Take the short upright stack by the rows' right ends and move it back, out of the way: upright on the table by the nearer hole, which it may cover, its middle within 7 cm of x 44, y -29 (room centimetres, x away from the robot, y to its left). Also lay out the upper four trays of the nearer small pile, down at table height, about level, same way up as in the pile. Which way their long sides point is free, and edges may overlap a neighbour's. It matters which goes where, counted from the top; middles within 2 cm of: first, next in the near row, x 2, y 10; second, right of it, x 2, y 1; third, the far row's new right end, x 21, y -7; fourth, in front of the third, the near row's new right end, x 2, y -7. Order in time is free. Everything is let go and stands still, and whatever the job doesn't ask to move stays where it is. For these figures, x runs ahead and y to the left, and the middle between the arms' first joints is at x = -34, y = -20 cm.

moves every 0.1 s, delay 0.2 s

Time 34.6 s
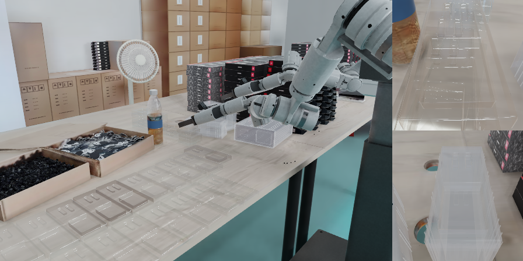C517 R540576624436539566572500570095e658552582 L491595581424541551555500583094e557551473

L500508500
L500505500500500500495
L500501501500500500495
L500499501500500500491
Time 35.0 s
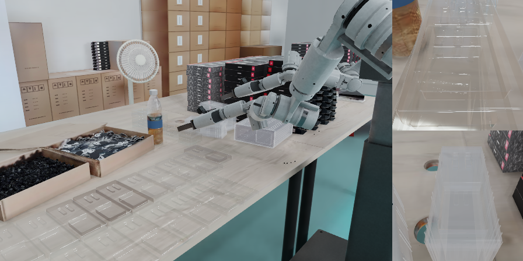C517 R540576624436539566572500570095e658552582 L491599581424541550555500584093e557550474

L500500500500500500491
L500500500500500500491
L500500500500500500491
L500500500500500500491
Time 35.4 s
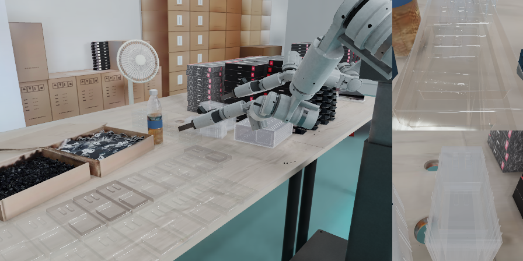C517 R540576624436539566572500570095e658552582 L491599581424541550555500584082e557550475

L500500500500500500491
L500500500500500500491
L500500500500500500491
L500500500500500500491
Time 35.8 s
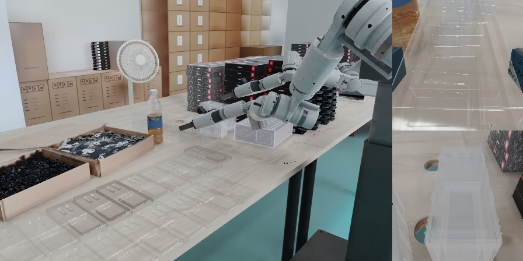C517 R540576624436539566572500570095e658552582 L491599581424541550555500584071e557550475

L500500500500500500495
L500500500500500500495
L500494500500500500495
L500488500500500500506
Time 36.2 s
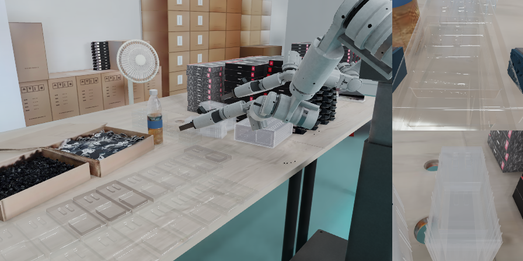C517 R540576624436539566572500570095e658552582 L491599581424541550555500584070e557550475

L500491500
L502492498
L505490496
L503494497
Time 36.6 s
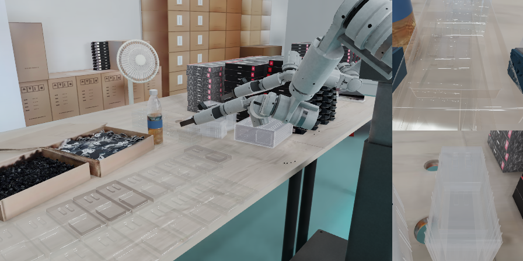C517 R540576624436539566572500570095e658552582 L492594582424540551556500583070e557551474

L504495496501501501500
L507491495
L508491494501502501500
L508491495502502502500
